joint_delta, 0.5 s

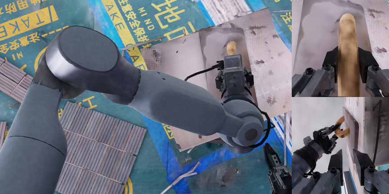R joints -102 44 18 103 116 -3 -33, 367 -219 296, 88 46 -9, -7 -5 -100, 17. L joints 166 88 -94 -82 -129 -37 -66, 582 -106 291, 77 0 -64, 22 -94 27, 24. Camera 114 39 1176, 35 7 -94, 21 -98 0

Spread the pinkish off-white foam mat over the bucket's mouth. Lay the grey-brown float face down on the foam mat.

R500500500500500500500501 L510499493502515505496476
